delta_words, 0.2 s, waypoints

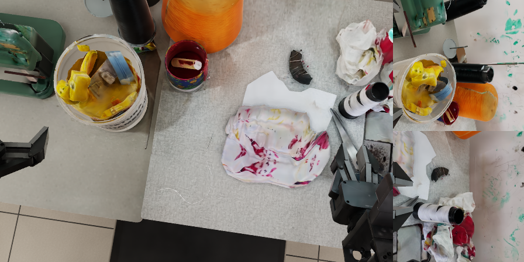R 262 682 78, 10 53 84, 99 2 -13, 27. L -271 608 138, 35 56 75, 91 1 -42, 107. Camera 814, 0 99 17, 100 0 0

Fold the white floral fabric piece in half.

R left 2 down 23 away 9 tipnear 5 cw 1 close 1
